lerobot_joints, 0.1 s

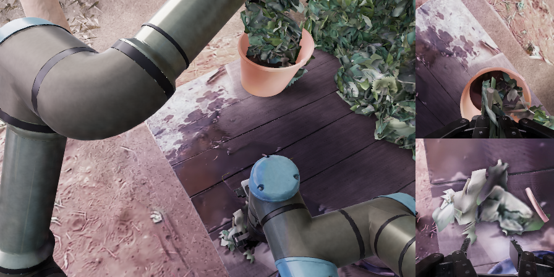R joints 115 -99 141 -132 -90 176, 231 -48 65, -1 0 -100, 49 -87 0, 54. L joints 58 -53 39 -83 -86 60, 736 30 354, 15 1 -99, 99 -2 15, 9. Camera -11 -23 833, 55 16 -82, 17 -98 -8
{"right_j1.pos": 114.8, "right_j2.pos": -99.0, "right_j3.pos": 141.5, "right_j4.pos": -132.4, "right_j5.pos": -89.9, "right_j6.pos": 176.4, "right_grip.pos": 62, "left_j1.pos": 58.2, "left_j2.pos": -52.7, "left_j3.pos": 38.9, "left_j4.pos": -83.4, "left_j5.pos": -85.5, "left_j6.pos": 60.1, "left_grip.pos": 10}

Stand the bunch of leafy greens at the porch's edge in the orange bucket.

{"right_j1.pos": 114.8, "right_j2.pos": -99.0, "right_j3.pos": 141.5, "right_j4.pos": -132.4, "right_j5.pos": -89.9, "right_j6.pos": 176.4, "right_grip.pos": 63, "left_j1.pos": 58.9, "left_j2.pos": -49.2, "left_j3.pos": 39.2, "left_j4.pos": -84.1, "left_j5.pos": -86.4, "left_j6.pos": 60.7, "left_grip.pos": 0}
